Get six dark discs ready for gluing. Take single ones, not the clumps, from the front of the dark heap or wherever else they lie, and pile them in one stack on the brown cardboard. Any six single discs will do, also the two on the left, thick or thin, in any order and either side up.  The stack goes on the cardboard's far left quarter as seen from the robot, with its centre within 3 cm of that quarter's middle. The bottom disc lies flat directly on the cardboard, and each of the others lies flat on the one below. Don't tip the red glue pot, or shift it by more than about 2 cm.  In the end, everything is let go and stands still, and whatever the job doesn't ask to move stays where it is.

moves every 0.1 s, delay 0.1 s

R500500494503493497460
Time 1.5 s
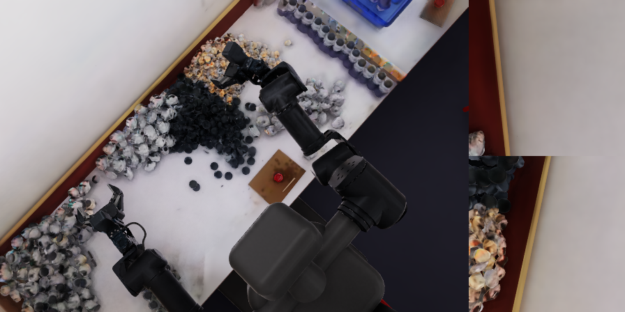C581 R482822378428559536544499590107e568783289 L387818272437525574576503565107e482787173

R499499488505486494460
R501499481506483492460
R501499476507483492463e528494513
R500501472507482492476e528493512
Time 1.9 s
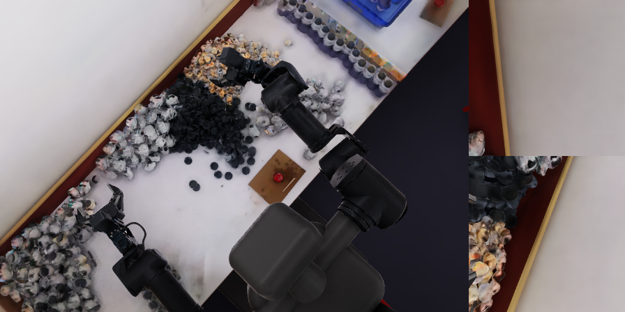C581 R481821372426562526526491596061e574782292 L387818272437525574576503565107e482787173

R501503472507482491487
R501503472506483492500
R500503472506483492500
R500503472507482492500
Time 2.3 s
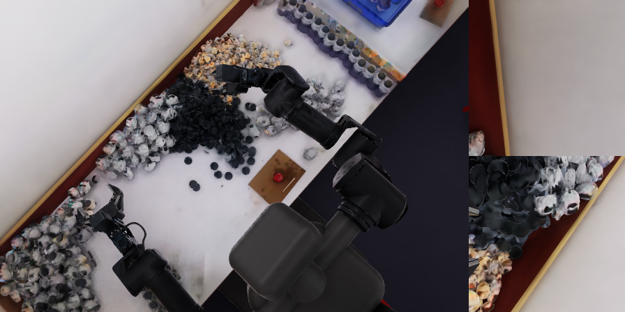C581 R481821361428568514500480598043e582780296 L387818272437525574576503565107e482787173

R500503471507482492500
R501505472506483492500
R500505472506482492500
R500505473506482492500
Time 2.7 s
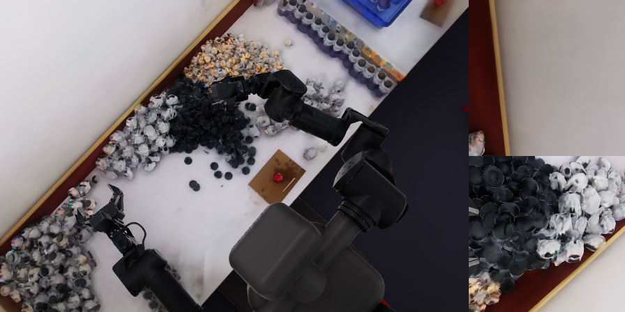C581 R481823349434575503474473593043e587777300 L387818272437525574576503565107e482787173

R499503473507482493500
R499504473507483493500
R499505473506483492500
R498506474506482492500
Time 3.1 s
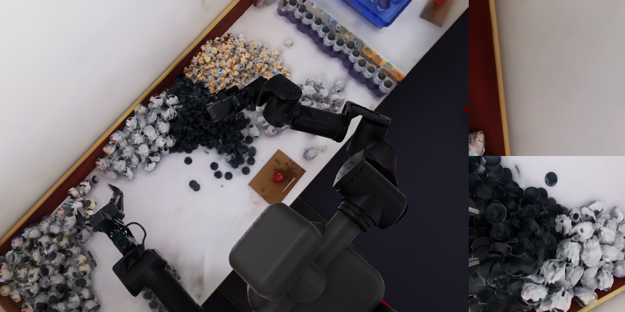C581 R481825338443582494449469580043e589774305 L387818272437525574576503565107e482787173

R498505475507482493500
R499506474507483493500
R499507474506483493500
R498507474506482493500
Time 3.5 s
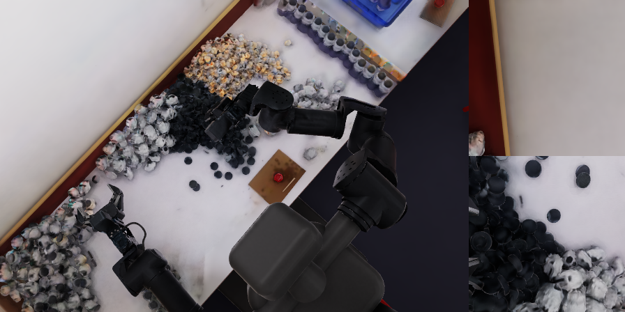C581 R481828327454588489428470562043e588771308 L387818272437525574576503565107e482787173

R499508476506482493500
R499510476506483493500
R499511477507483493500
R498511476506483493500
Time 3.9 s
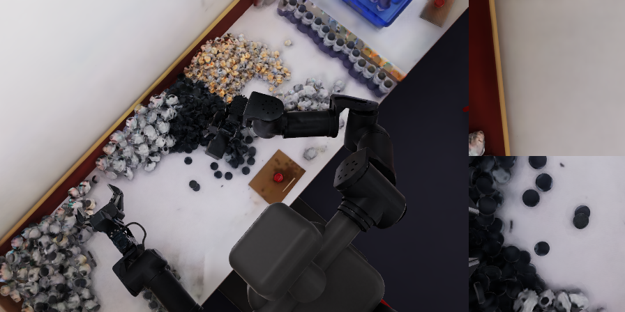C581 R481831317466593487412473539043e584770311 L387818272437525574576503565107e482787173

R498511475506483493500
R498513476506483493500
R497514476506482492500
R497516479506483492500
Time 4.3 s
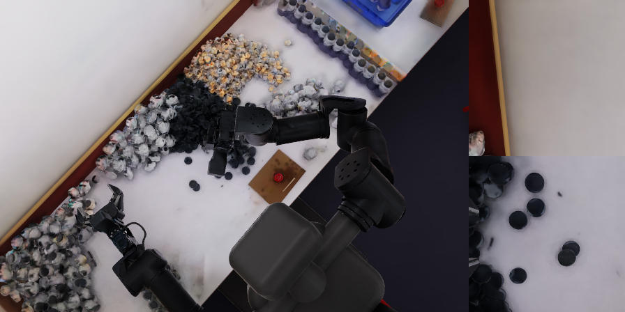C581 R481837307479597489403481514043e578770312 L387818272437525574576503565107e482787173

R497515481505484494500
R498510488503490496500
R498509492503492497500
R499510493504491497500
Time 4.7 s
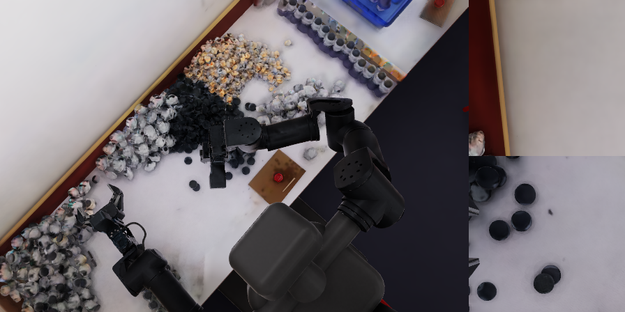C581 R481842301489599492401488494043e571771311 L387818272437525574576503565107e482787173

R500510492503492496500
R499508494502494497500
R498506495502495498500
R499506496502493497500
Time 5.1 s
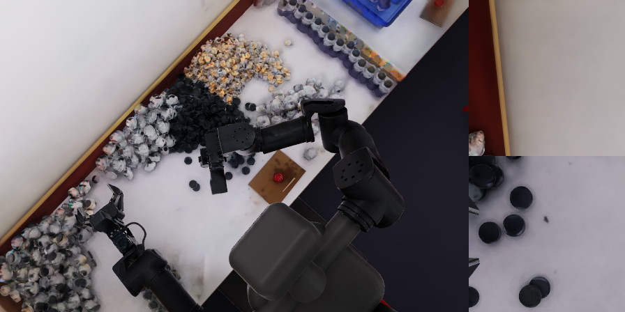C581 R481846299494600495402493484043e567771311 L387818272437525574576503565107e482787173

R500506497503491496500
R499506499504491496500
R499505498503492497500
R499503498502496498500
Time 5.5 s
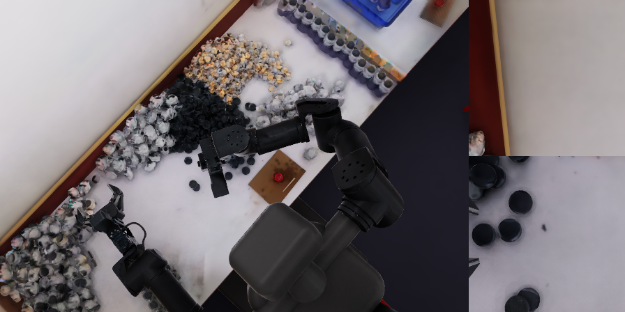C581 R481848297499600499404499472043e563771311 L387818272437525574576503565107e482787173

hold
hold
hold
hold
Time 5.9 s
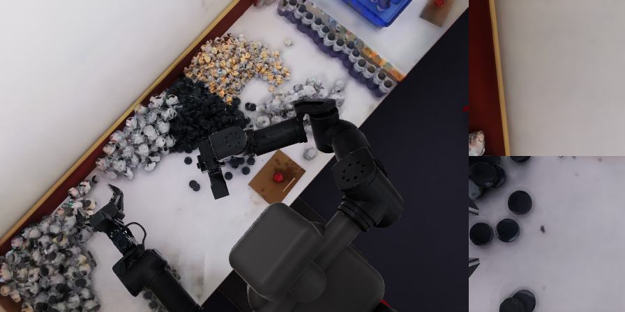C581 R481849297500600500405500470043e562771311 L387818272437525574576503565107e482787173

R500508502
R501514504
R501515503
R501512502
R500510501
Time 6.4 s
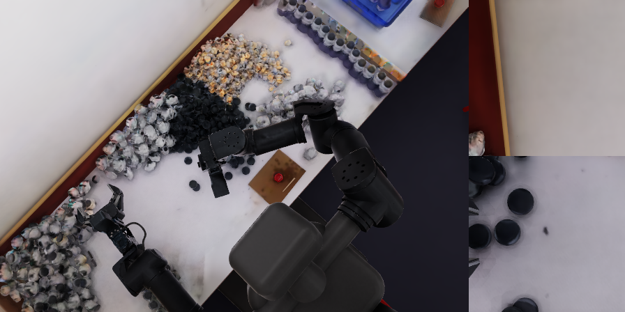C581 R481853299501600500405501470043e561771310 L387818272437525574576503565107e482787173

R500509501
R500506500
R500505500
R499506499
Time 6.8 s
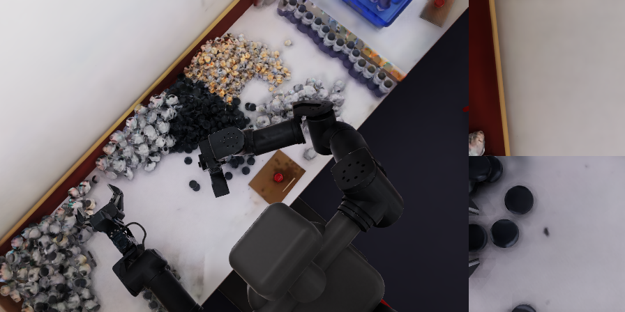C581 R481857299501600501405501470043e560772309 L387818272437525574576503565107e482787173

R500508499
R500505499
hold
hold
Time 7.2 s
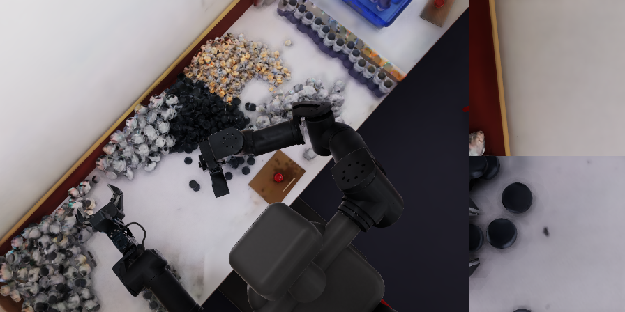C581 R481859299501600501405501470043e560772309 L387818272437525574576503565107e482787173

hold
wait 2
R500500499499500500470
R500500500499500500470
R500500500500500500479
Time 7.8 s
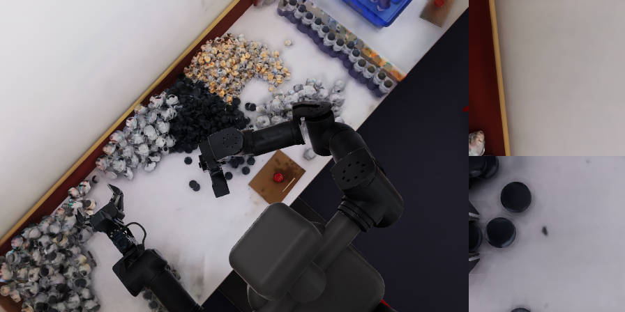C581 R481859299500600500405500470030e560772309 L387818272437525574576503565107e482787173

R501500501500500500486
R501494501500500500486
R501488501500500500486
R505477499
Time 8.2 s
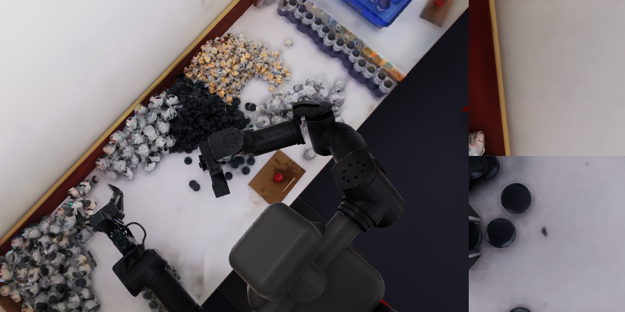C581 R481857299500600500405500469027e561772309 L387818272437525574576503565107e482787173

R510468497500502501490
R521476493
R530487490
R537492489
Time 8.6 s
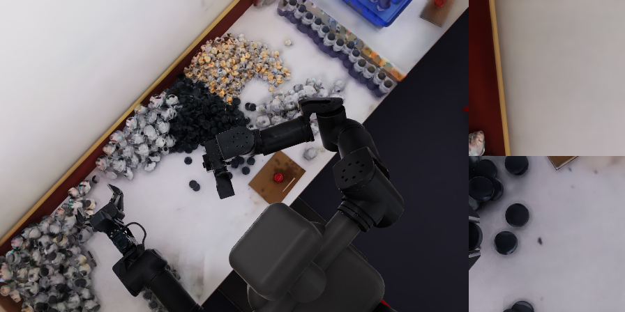C581 R487848297499600500404499471027e568771312 L387818272437525574576503565107e482787173

R524495493
R524500493500501499490
R529502491
R537505488
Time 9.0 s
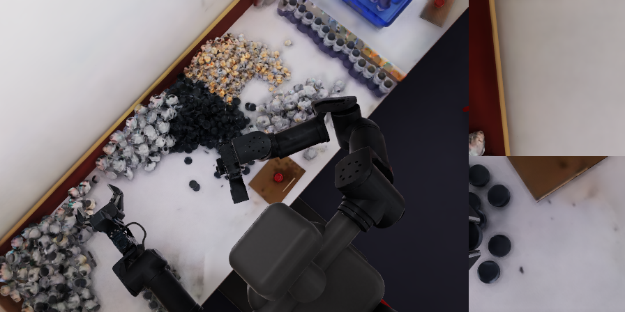C581 R497846293500600500404500472027e578770312 L387818272437525574576503565107e482787173

R526504492499501500490
R526506491
R529508490
R534509488
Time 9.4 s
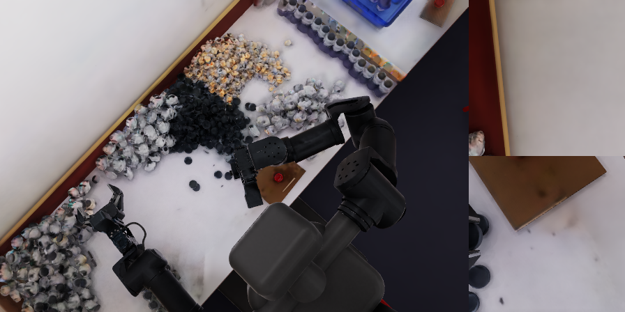C581 R508848290499600500404499473027e588768312 L387818272437525574576503565107e482787173

R526507491
R520507493500501499490
R517508494
R517508493
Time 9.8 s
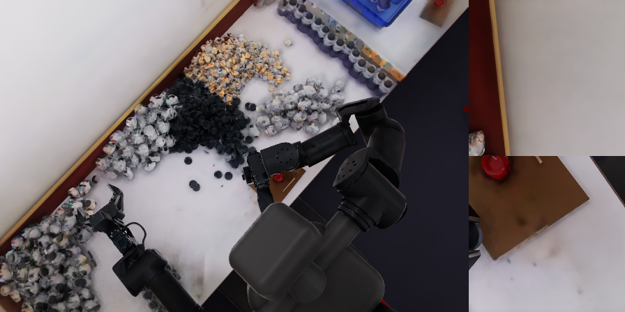C581 R518852287500600501403500474027e595767311 L387818272437525574576503565107e482787173

R514507495
R510505496
R508503497
R505504498
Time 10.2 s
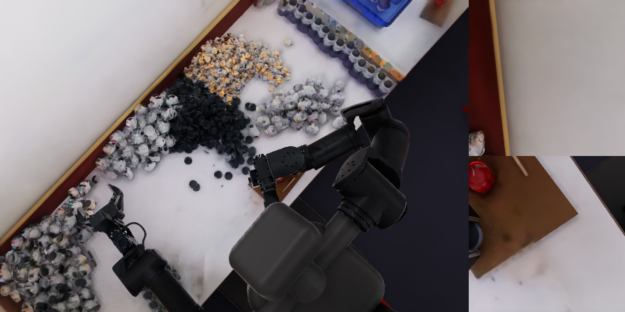C581 R522854286500600500403500474027e597766310 L387818272437525574576503565107e482787173

R502506499
R501508500
R499508499
R500505499
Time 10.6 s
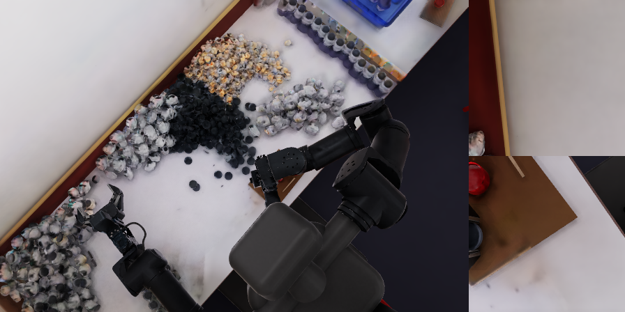C581 R523857286500600500403501474027e598766310 L387818272437525574576503565107e482787173

R499501498
hold
hold
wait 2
R500499499500500500516
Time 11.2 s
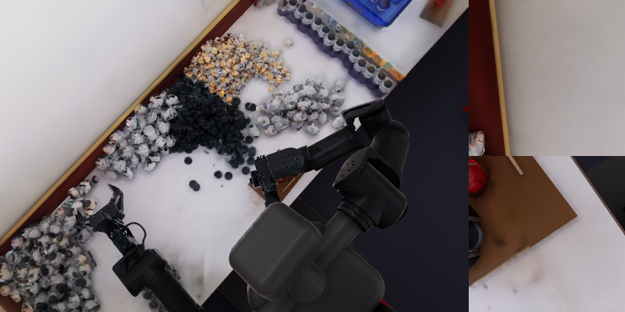C581 R523857285500600500403500474027e597767310 L387818272437525574576503565107e482787173

R500499500500500500516
R500495500499501500513
R499491501
R491489508501502500500
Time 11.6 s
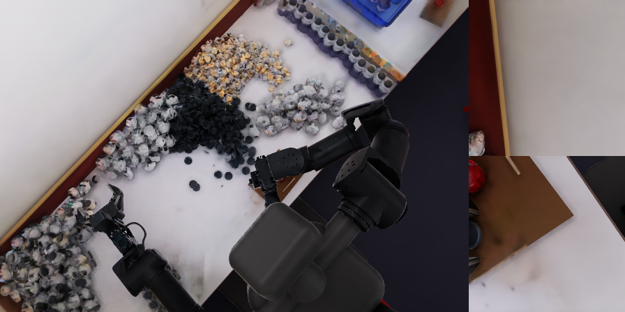C581 R523856285500600499403500474042e597767310 L387818272437525574576503565107e482787173

R484489512501503501500
R477493514
R479498514
R482500512
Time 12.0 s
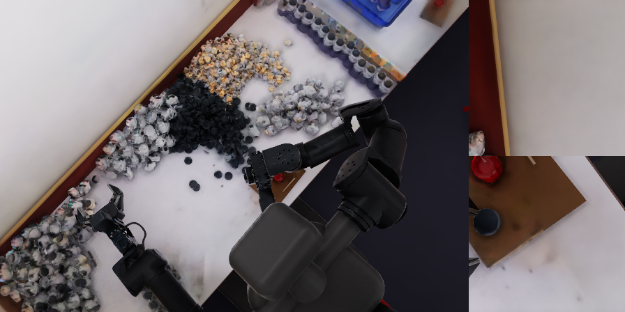C581 R518854288500600500403500476042e595767310 L387818272437525574576503565107e482787173

R485500510500502500500
R488500509
R491500507
R493501506
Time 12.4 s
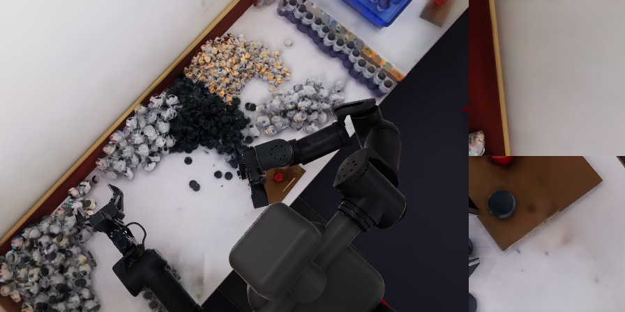C581 R513854291500600499403500478042e591769310 L387818272437525574576503565107e482787173

R493502505
R493503505
R493503505501502500500
R494503505
